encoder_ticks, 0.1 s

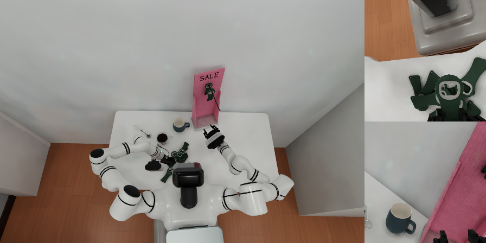R joints 11 88 -128 -126 -5 51 32, 420 -139 271, 82 29 -49, 48 -81 34, 39. L joints -48 -77 -35 -91 -91 52 -40, 263 91 133, -8 -41 -91, 11 90 -42, 29. Camera -107 21 1411, 46 0 -89, -3 -100 -1
2171,3049,586,611,1990,2632,2406,39,1502,1172,1647,1008,1014,2645,1592,29

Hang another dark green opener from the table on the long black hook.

2412,3020,526,649,2225,2839,2291,39,1575,1229,1580,1052,861,2684,1533,0
